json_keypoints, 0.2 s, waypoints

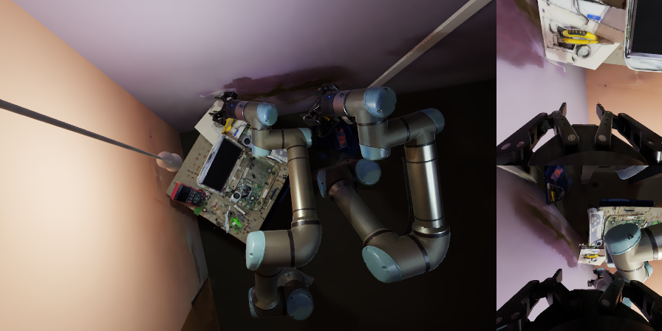R 371 -362 435, 50 -1 -87, -1 100 -1, 88. L 706 -239 244, 76 9 -64, -11 99 0, 68. Camera 413 -6 1375, 4 -7 -100, -88 -48 0
{"right": {"points": [311.9, -361.4, 538.8, 371.7, -416.1, 435.2, 371.0, -308.5, 434.0]}, "left": {"points": [614.4, -250.2, 321.3, 700.8, -195.8, 244.4, 710.8, -283.0, 244.2]}}

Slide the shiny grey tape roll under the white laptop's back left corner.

{"left": {"points": [621.9, -271.4, 245.5, 702.7, -208.6, 168.8, 721.3, -295.0, 168.5]}}
